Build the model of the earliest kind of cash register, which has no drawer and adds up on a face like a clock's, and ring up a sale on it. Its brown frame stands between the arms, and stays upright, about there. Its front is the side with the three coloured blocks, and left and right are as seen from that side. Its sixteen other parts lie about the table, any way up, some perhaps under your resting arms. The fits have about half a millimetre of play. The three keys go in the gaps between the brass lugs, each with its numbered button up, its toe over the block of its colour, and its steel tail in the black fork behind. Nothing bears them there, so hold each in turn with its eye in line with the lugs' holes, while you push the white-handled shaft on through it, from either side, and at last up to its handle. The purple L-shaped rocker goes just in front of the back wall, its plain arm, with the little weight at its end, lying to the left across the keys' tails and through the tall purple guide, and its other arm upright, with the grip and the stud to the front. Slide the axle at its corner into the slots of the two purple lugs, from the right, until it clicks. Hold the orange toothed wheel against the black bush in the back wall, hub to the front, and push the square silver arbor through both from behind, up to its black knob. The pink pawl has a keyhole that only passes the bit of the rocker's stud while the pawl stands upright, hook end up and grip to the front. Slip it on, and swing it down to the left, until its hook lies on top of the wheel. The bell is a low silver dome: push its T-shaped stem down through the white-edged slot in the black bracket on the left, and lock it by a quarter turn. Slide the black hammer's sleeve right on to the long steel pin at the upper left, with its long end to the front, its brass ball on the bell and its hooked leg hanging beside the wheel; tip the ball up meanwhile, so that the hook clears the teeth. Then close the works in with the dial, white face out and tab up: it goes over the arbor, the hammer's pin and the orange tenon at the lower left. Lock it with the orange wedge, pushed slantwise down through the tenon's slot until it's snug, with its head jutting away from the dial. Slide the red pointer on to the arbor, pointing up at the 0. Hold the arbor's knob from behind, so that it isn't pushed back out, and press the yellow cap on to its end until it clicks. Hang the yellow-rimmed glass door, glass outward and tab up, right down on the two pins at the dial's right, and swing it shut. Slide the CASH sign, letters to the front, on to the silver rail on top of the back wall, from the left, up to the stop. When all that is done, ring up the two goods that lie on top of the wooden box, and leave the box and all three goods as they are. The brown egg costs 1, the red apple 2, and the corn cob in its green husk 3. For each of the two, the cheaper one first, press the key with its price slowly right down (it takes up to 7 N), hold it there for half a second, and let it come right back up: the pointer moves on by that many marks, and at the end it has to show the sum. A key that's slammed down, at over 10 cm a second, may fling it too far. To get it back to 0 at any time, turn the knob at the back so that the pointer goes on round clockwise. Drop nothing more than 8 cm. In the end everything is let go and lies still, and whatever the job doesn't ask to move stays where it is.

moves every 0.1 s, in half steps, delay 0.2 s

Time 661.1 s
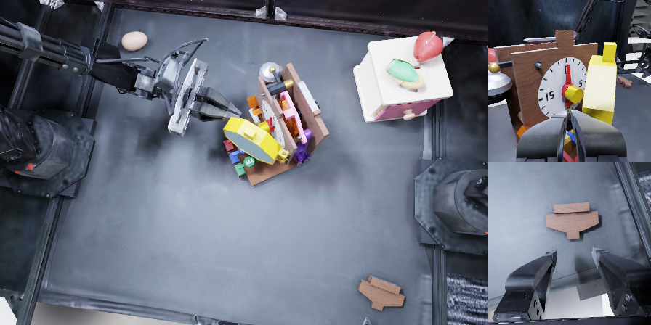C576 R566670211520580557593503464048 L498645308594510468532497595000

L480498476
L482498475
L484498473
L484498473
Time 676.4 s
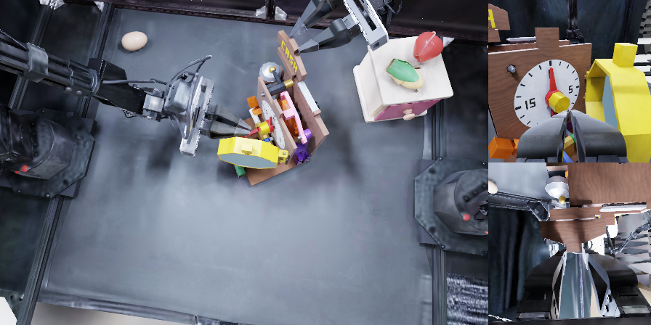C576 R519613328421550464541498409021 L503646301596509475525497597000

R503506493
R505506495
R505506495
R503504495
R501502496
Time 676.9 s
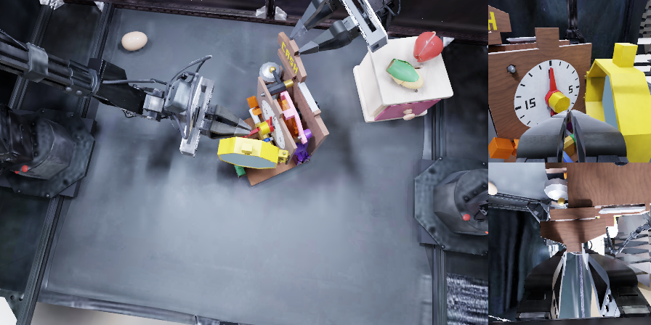C576 R520614328422550463541498409021 L503646301596509475525497597000

hold
hold
hold
hold
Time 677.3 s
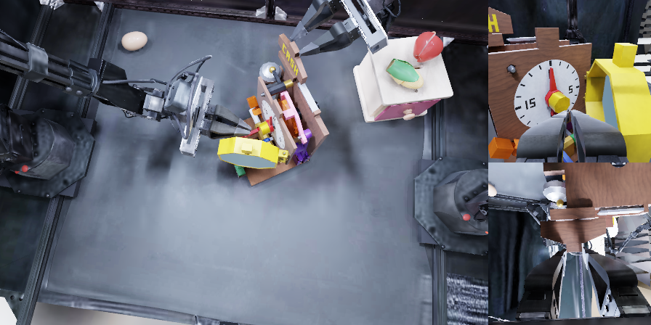C576 R520615328422550463541497409021 L503646301596509475525497597000

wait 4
R502498498
R503500495
R503500493
R503500493
R503498493
R502500491
R502500491
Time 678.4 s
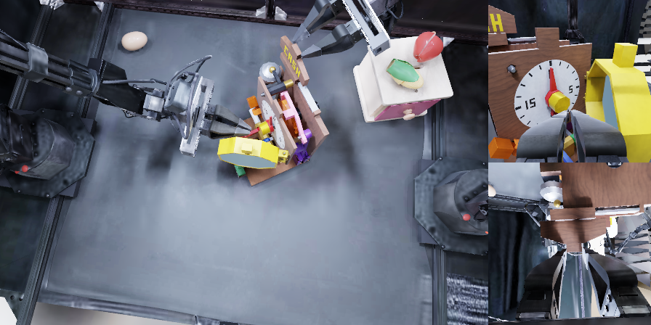C576 R521615326422550463541497409021 L503646301596509475525497597000

R502502491
R502500489
R504502489
R503500487
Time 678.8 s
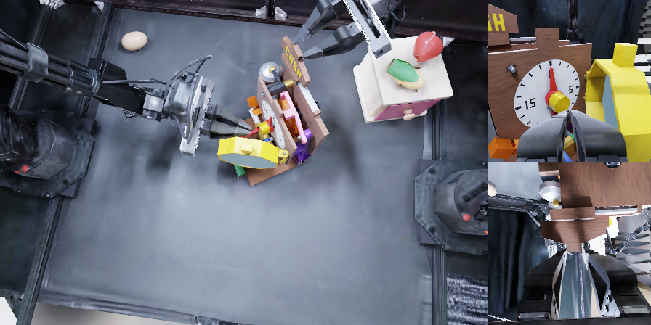C576 R521614326421550464540498408021 L503646301596509475525497597000

R503500487
R503502485500498500490
R502500483
R502500483
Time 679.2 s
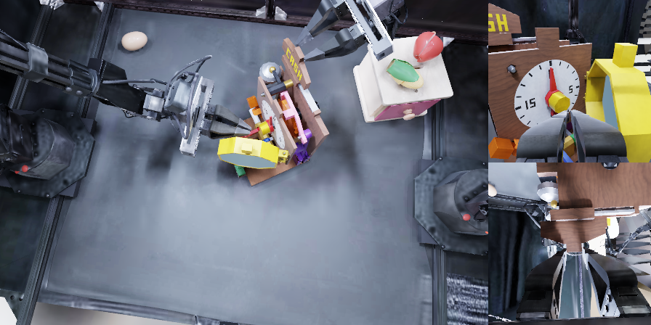C576 R522615325421550465540498408021 L503646301596509475525497597000

R501500484
R499500488
R497500488
R496500493
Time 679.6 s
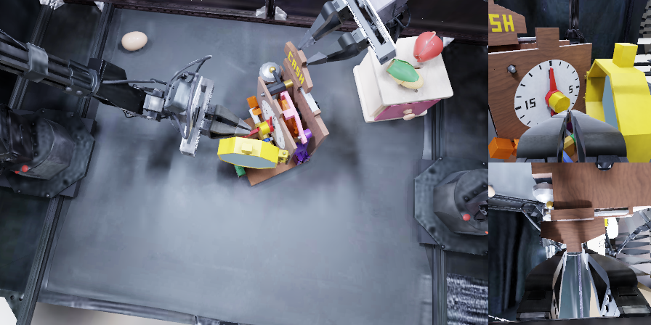C576 R523615324421550465540498408021 L503646301596509475525497597000

R498500490
R498500490
R498500490
R498500490
R496500493
R496500493
R498500492
R498502492
R496500493
R497500495
R499500494
hold
R501500512
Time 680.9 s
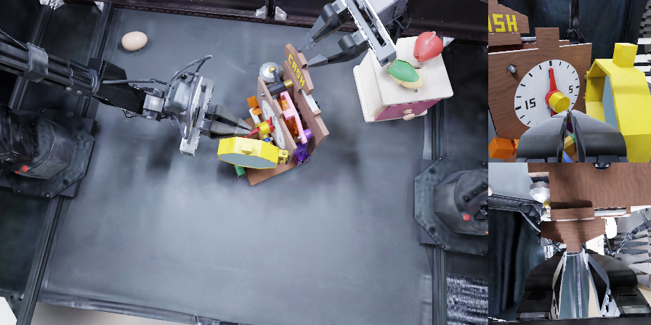C576 R523615322422550463542498409021 L503646301596509475525497597000

R501498512
R501498512
R501500506
R503500503500502502490
R505500497
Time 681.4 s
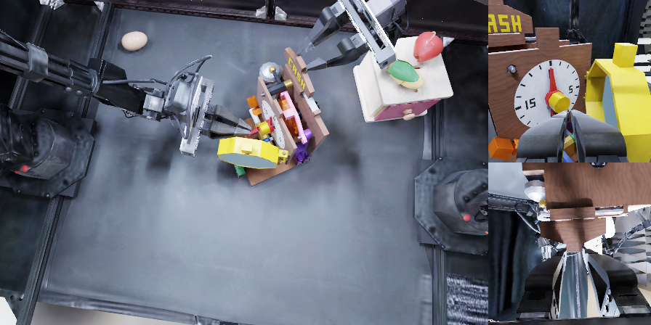C576 R522615321422550462542498409021 L503646301596509475525497597000

R507500494498500502490
R507502494
R507502492
R508502490
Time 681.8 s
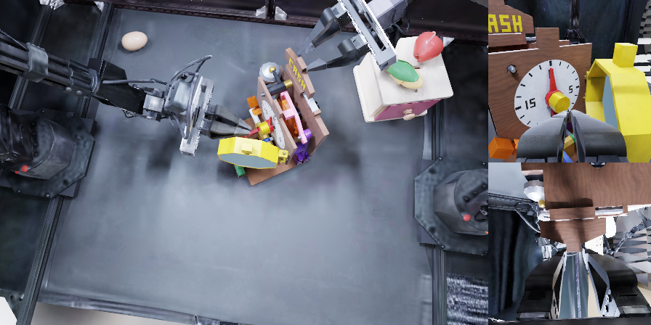C576 R523615320421549463542498409021 L503646301596509475525497597000

R508500490
R508502490
R508502490
R508502488
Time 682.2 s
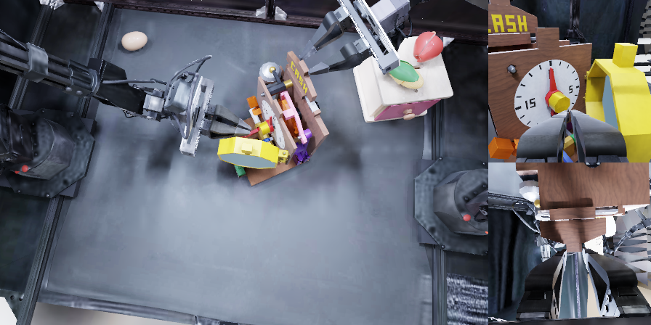C576 R523615319421549463541497409021 L503646301596509475525497597000

R508502488
R508500488
R508500490
R508500488
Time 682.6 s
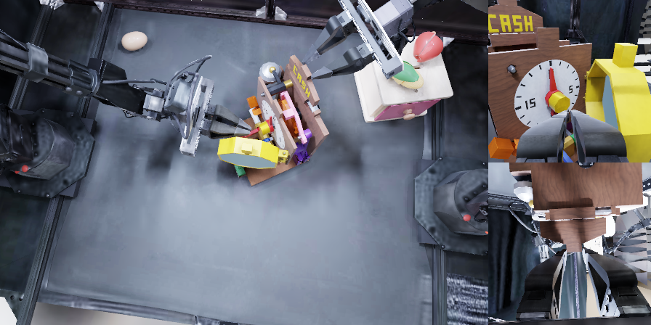C576 R524615317421549463541497409021 L503646301596509475525497597000

R508500488
R506502490
R506502489
R506500489
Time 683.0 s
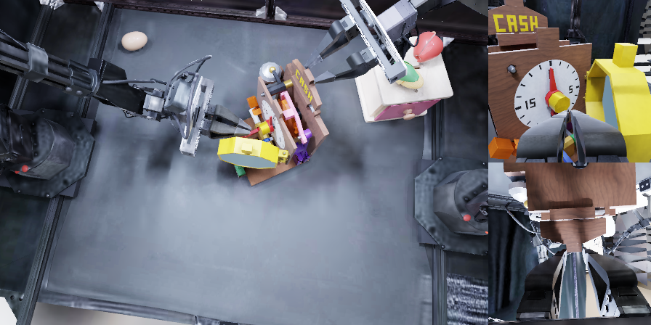C576 R525615315421549463541498409021 L503646301596509475525497597000

R508502488
R506500489498500500490
R504502491
R504500491
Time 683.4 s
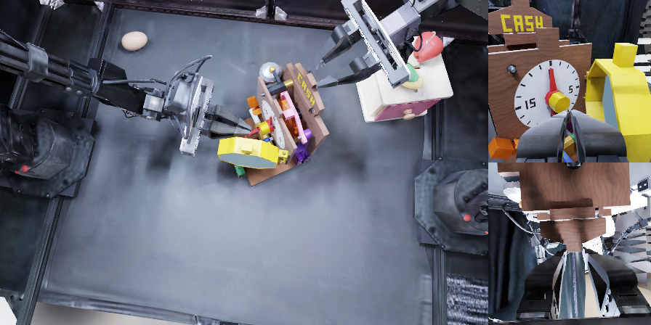C576 R526615313421549463541498409021 L503646301596509475525497597000

R503500493
R503500495
hold
hold
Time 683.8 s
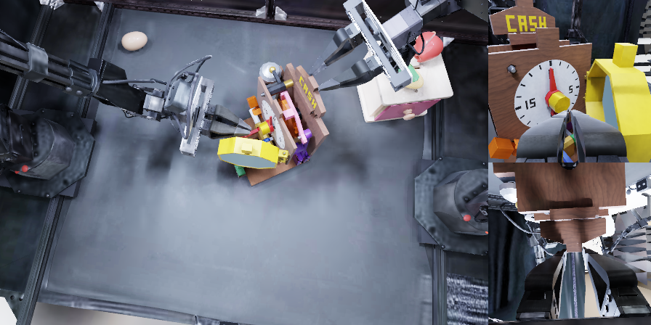C576 R527615312421549463541497409021 L503646301596509475525497597000

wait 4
R502500500
R500500502
R502500500500498500524
R502500502500500500524
R500502502500500500519
R499502506
R499502506
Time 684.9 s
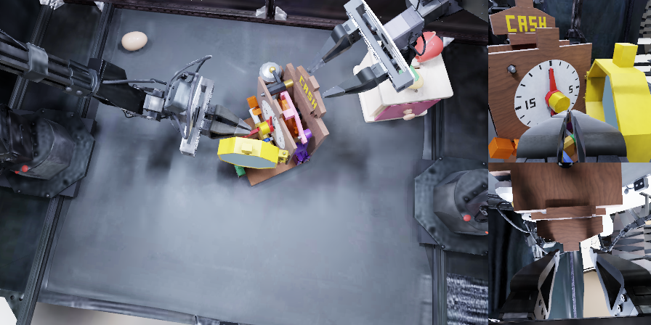C576 R527614311421548462542497409042 L503646301596509475525497597000

R500504508
R499502506
R501502504
R501502504
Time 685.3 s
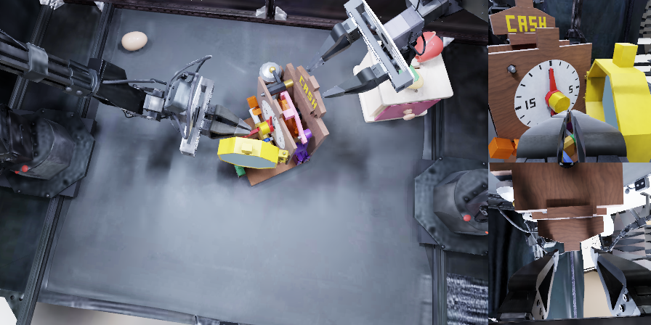C576 R527614311421548462542497409044 L503646301596509475525497597000

R499502504
R499502504
hold
hold
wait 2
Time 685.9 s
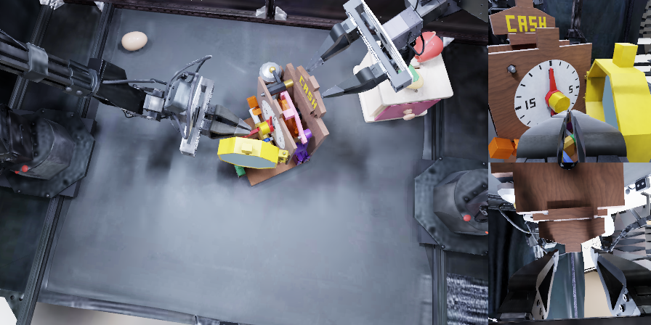C576 R527615312421548462542497409044 L503646301596509475525497597000

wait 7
R510494506
R518490508
R525486513
R529482512
R529476512
R529476510
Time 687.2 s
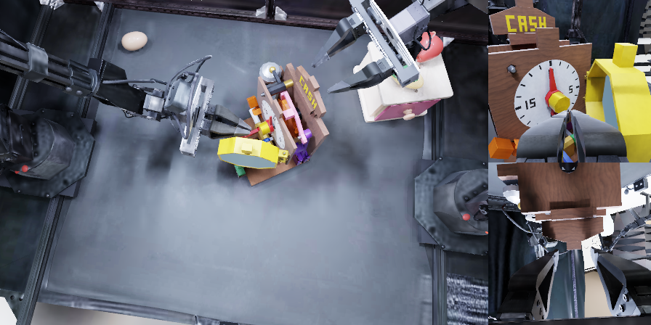C576 R530614313421549462542496409044 L503646301596509475525497597000

R521500504515494495460
R514522499527488490460
R509536496534484488470
R507538492536482488490
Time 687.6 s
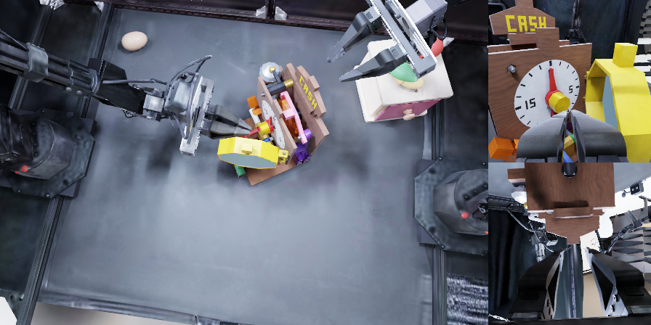C576 R535613316423552463543499410020 L503646301596509475525497597000

R506538490536480488500
R509536492536478488500
R511536496536478486500
R512534497536478486500
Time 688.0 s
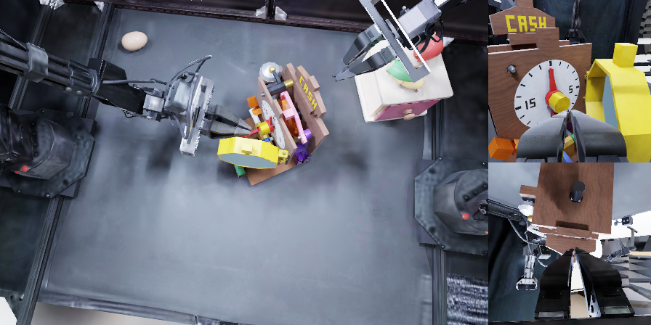C576 R536620316431564467553515417000 L503646301596509475525497597000

R510534498536476488500
R512530499535476490500
R513530501534476488500
R515530501534476487500
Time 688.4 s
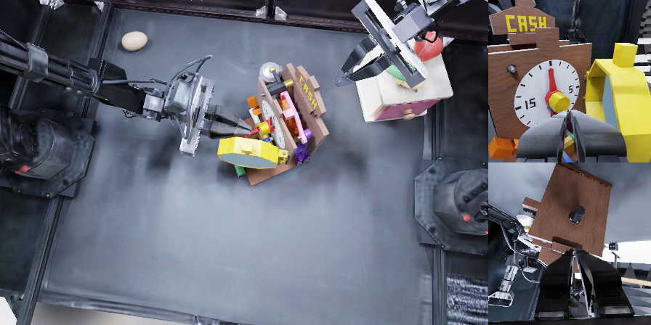C576 R538626317440576474565527429000 L503646301596509475525497597000

R511532502532476489500
R511532502528478490500
R504544499523482491500
R501552496515486493500
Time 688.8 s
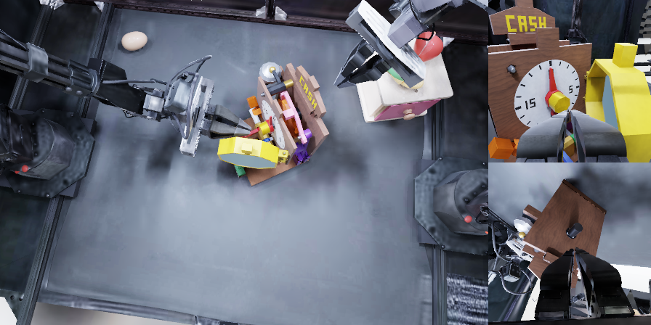C576 R540630319448584482576535446000 L503646301596509475525497597000

R498542492509492496500
R498540490503496497500
R497540488
R497538488
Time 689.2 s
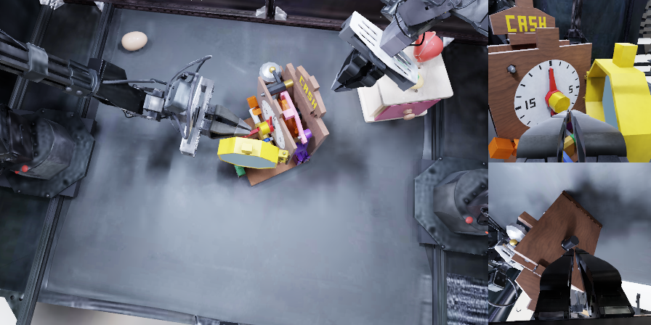C576 R540636320451586487580538454000 L503646301596509475525497597000

R497534488
R497530488
R497526488
R499524488
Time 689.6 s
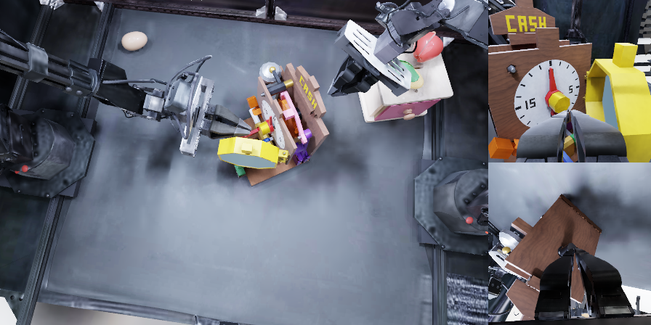C576 R540641320452587487580538454000 L503646301596509475525497597000

R501524487
R499524486
R499520488
R500514490
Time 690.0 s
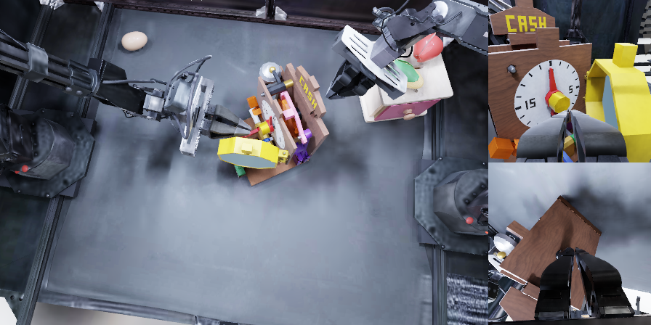C576 R539644319452587487580538454000 L503646301596509475525497597000

R501510487
R501510487
R502510489
R500510490
R500506490
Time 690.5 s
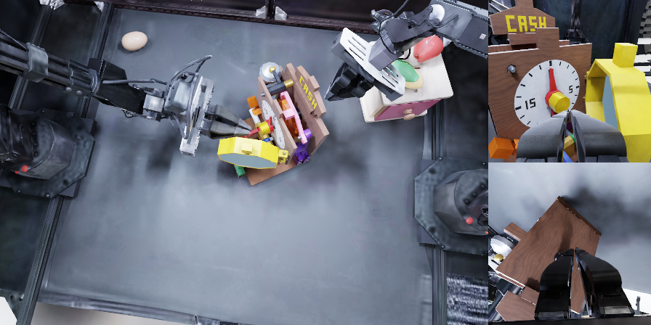C576 R539645319452587487580538454000 L503646301596509475525497597000

R501504494
hold
hold
hold
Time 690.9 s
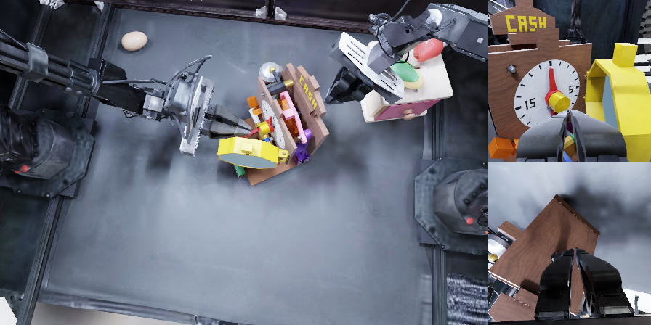C576 R539646318452587486581537455000 L503646301596509475525497597000

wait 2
R496502499 L506500499
R493506495 L510500500
R490508492 L513502495
R490508492 L516502497
R490508494 L515504495
R490506494 L518502496
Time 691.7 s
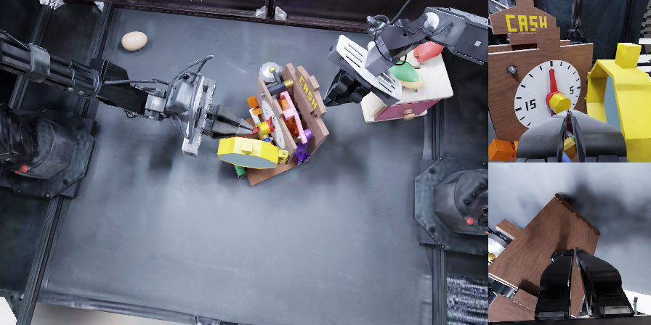C576 R538646317452587487581538456000 L505646301597509476525497597000

R490504494 L514500497
R490502494 L512498499
R493502495 L511498502
R493500495 L508502500
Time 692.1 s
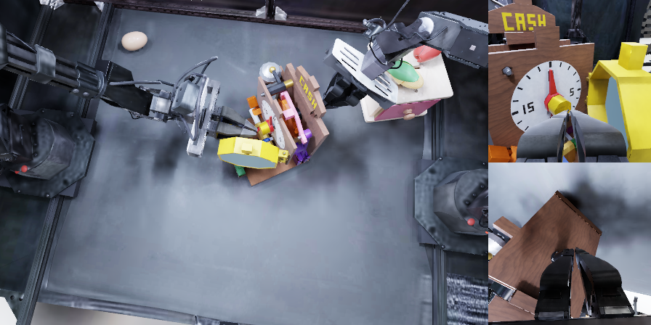C576 R537647316452587487581538456000 L507646301596509475525497597000

R492500493 L509500502
R492498493 L509500504
R492500493 L508500507
R492498491 L508498507
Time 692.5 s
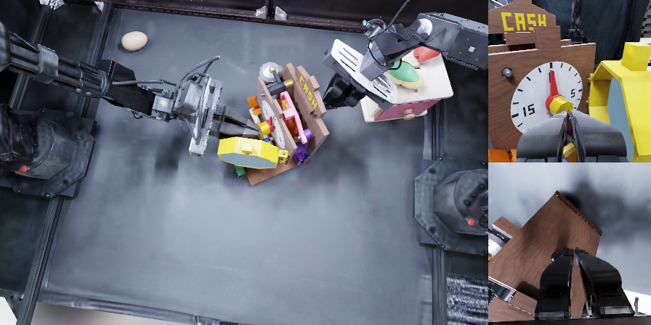C576 R536647316453587487581538455000 L508646301596509475525497597000

R492500490 L506498509
R492498490 L507496515
R489498488 L505500515
R491500488 L505498515
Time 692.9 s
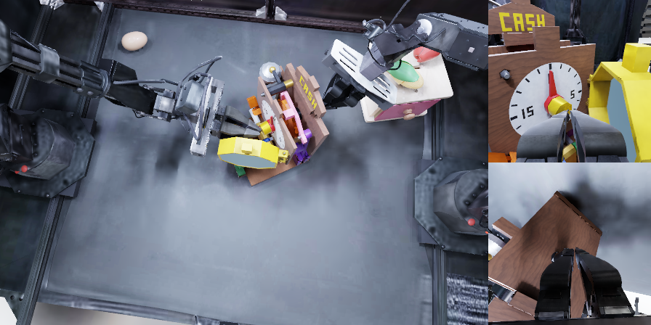C576 R536647316453587487581537455000 L508646301596509474526497597000

R489498488 L505498513
R489498488 L506498517
R489498488 L506498519
R490498490 L506498517
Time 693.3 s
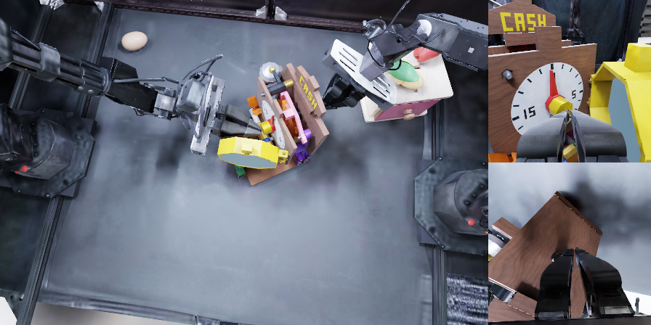C576 R536647316453587487581537455000 L508646302596510474527497596000

R492498490 L505498515
R492498490 L505496515
R492498490 L506496517
R490498490 L506498517
R492498490 L505498515
R491498488 L505498515
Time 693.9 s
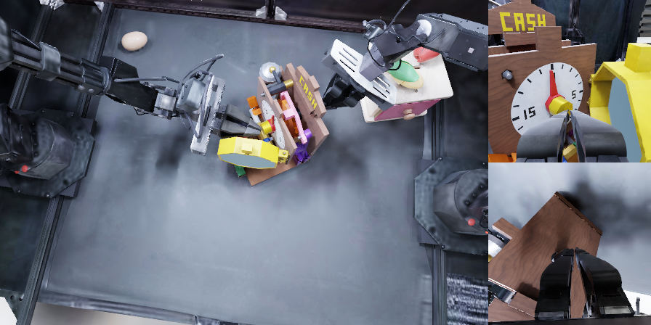C576 R536647316453587487581537455000 L508646302596510473527497596000

R491498488 L505498515
R490496490 L505498515
R491496488 L505498515
R489496488 L505498515
R490496490 L505498515
R490498490 L505498515
R491498488 L505498515
R491498488 L505496515
R486496485 L506496517
R483496479 L505496522
R483496479 L505496522
R484496481 L504496520
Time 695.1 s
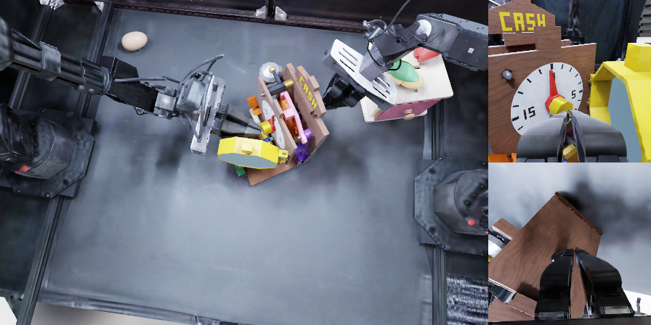C576 R536647316453587488581537454000 L508646301596510473528497596000

R486496481 L505498522
R484494481498494502500 L504496520
R488496484 L503498516
R492496490 L504498509
R492498490 L504498509
R492498493 L503500505
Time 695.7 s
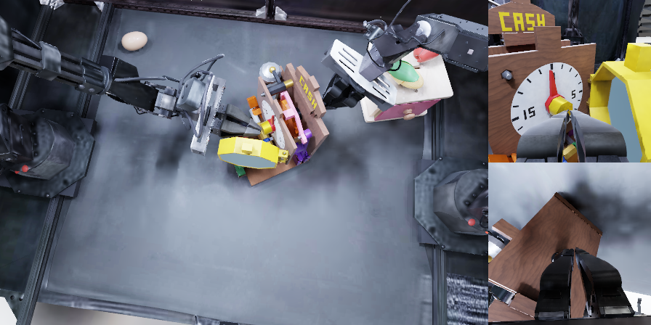C576 R536647316453588488581537454000 L508646301596510473528497596000

R495498497 L502500502
R495498497
R498498500 L500500498
R499498504 L499502494
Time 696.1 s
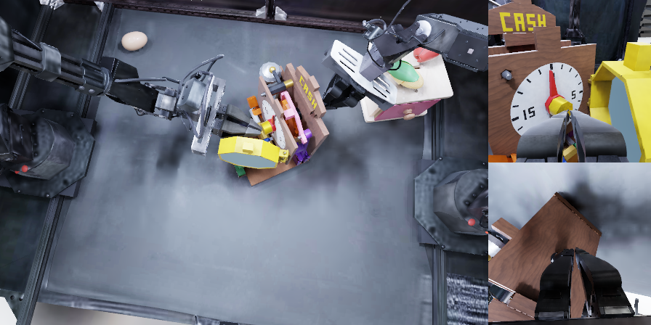C576 R537648316453588488582537456000 L509646301596510474527497596000

R501498506 L499502494
R499496506 L499502496
R499496506 L499502496
R499496506 L499502494
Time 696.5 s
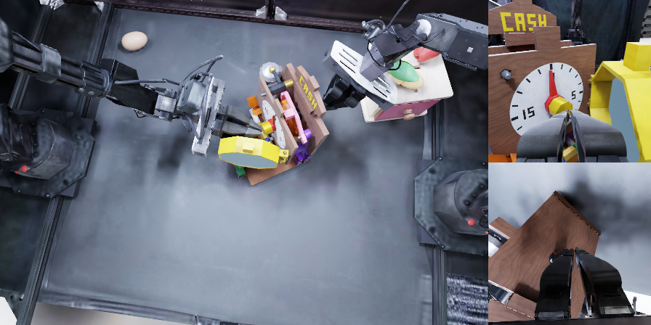C576 R537648315454587486582537456000 L509646301596509475526497597000

R497496507
R497496507
R497496507 L499500496
R499498504
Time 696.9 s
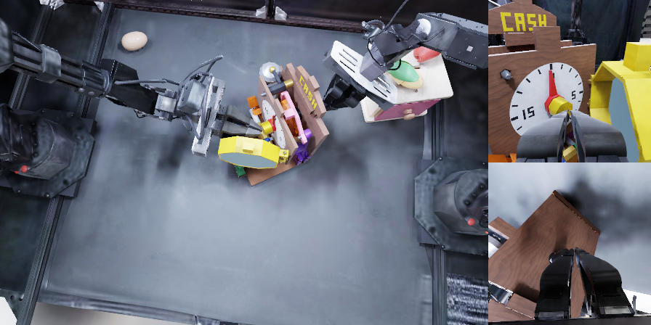C576 R537648315453587486582536456000 L509646301596509475525497597000

R499498504 L499500496
R499498504
R499498504 L499502496
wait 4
L499500496
hold
R509498504 L491500496
R518494506 L483502496
R526492498503494497500 L471500498
R535490490507490494500 L463496500
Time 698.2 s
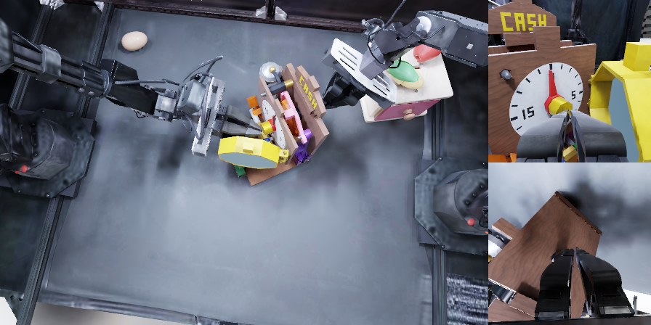C576 R537647316453587486582537456000 L509646301596509475525497597000

R542494468514480489500 L457494501
R549496451517472486500 L455494500
R552502436519466482500 L447498499502498502500
R551502432519464482500 L442498498503496503500
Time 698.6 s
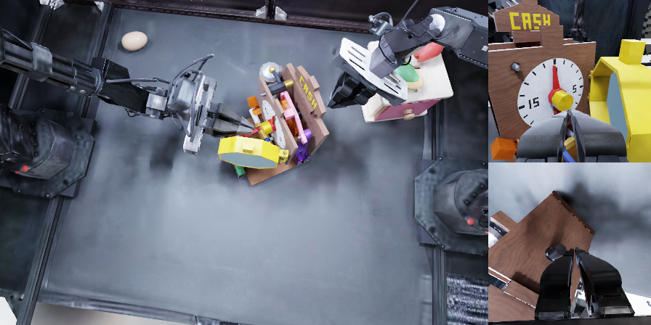C576 R541645314456589487585537464000 L504646303597510476524498597000

R551504432520462481500 L438498497501494504500
R551504434520462481500 L438500499501492506500
R552504436520462479500 L438502499501492506500
R553504435520464479500 L438502499501492506500
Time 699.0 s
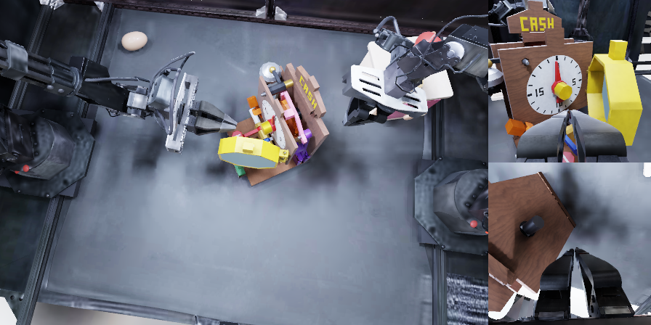C576 R548643304465593491593533488000 L495645304597511480520498598000

R552506436520464479500 L445506490502488510500
R547506435520464477500 L451506482501482512500
R536506439520464477500 L461510461499480516500
R527506445520464477500 L467514452498480519500
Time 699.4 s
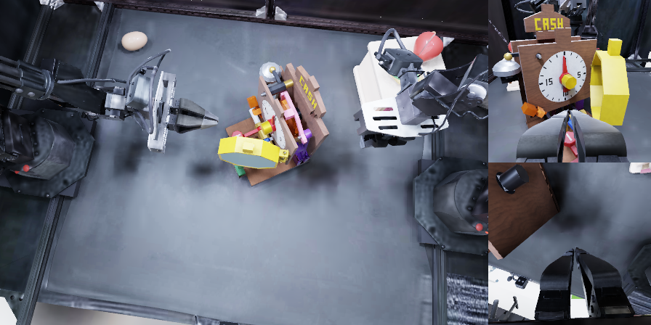C576 R554641292476597496596525513000 L487644306598514489512497599000

R510508453522466477500 L471514451498480519500
R495506458522466479500 L473514459498480519500
R470504457525464482500 L475514462496480517500
R456504456525466484500 L482510465495478515500
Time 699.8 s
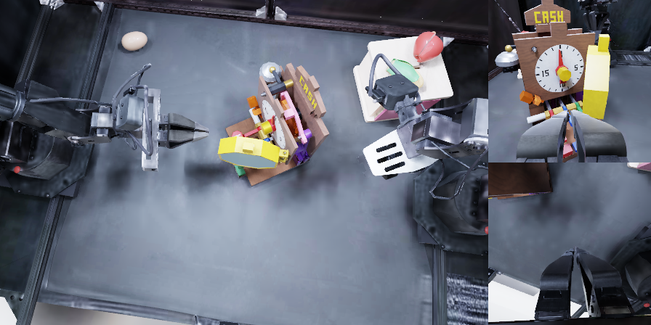C576 R557641282487599503593512536000 L483644300597523503498496600000

R444506457525468484500 L490506463495480513500
R438506460524470487500 L496504462495482513500
R447506471520478489500 L497504468494486511500
R445506473520478489500 L501506467495484513500
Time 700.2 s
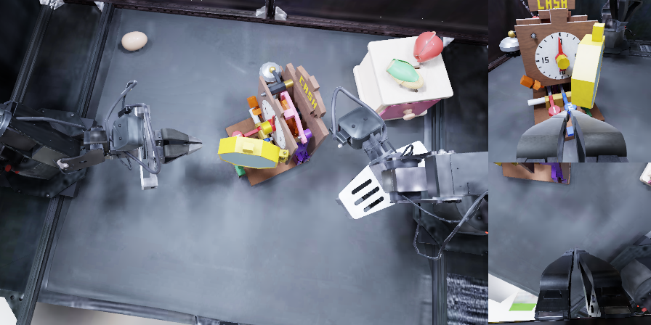C576 R548641273493599513583498555000 L480646295593532516484497599000

R437504473520476488500 L504504462495480515500
R446502477518478490500 L504504460497484513500
R455502481516482490500 L506504460497482513500
R458500485515484493500 L510506461495478515500
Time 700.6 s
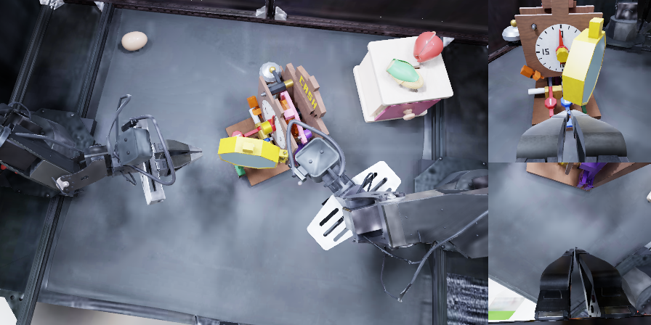C576 R538642266497598522574488566000 L481646290588540526472498596000

R474500493511490494500 L519504467497482513500
R490498500508494498500 L523504475497486513500
R499498506 L528504488498490511500
R499498506 L531502493498492509500
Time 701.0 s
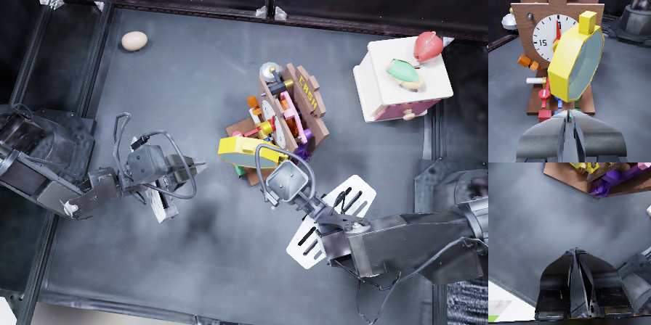C576 R532643263499596527568481571000 L483647285580548536460499592000

R501498506 L529502502497494507500
R501498506 L528500506499496504500
L519502512501498504500
L514500517
